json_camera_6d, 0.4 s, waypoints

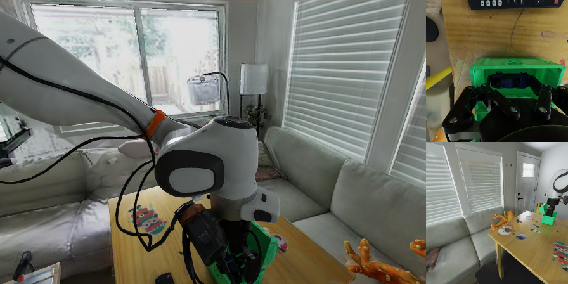R 44 287 478, 2 93 36, -49 -30 82, 76. Camera 480, -2 -93 -37
{"arm": {"position": [0.044, 0.287, 0.478], "rotation": [-0.872, 0.195, -0.450, -0.490, -0.304, 0.817], "gripper": 0.076}}

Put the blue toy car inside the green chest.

{"arm": {"position": [0.039, 0.289, 0.479], "rotation": [-0.871, 0.197, -0.450, -0.491, -0.307, 0.815], "gripper": 0.036}}
